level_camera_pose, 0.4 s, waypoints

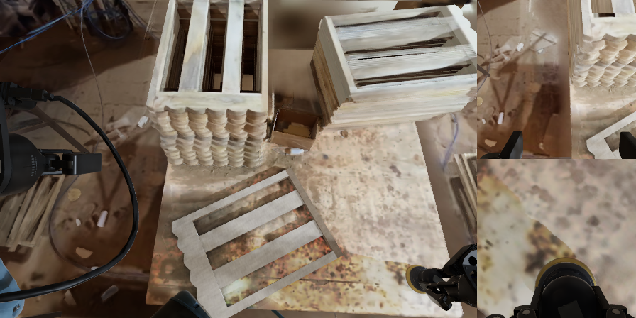R 489 775 11, -13 97 18, 81 0 59, 47. L -281 409 189, 1 88 47, 100 1 -5, 87. Camera 835, -1 91 41, 100 1 0
R622694253487597518581500559047 L430602297501588547600501495087

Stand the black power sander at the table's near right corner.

R622695253487597518581500559007
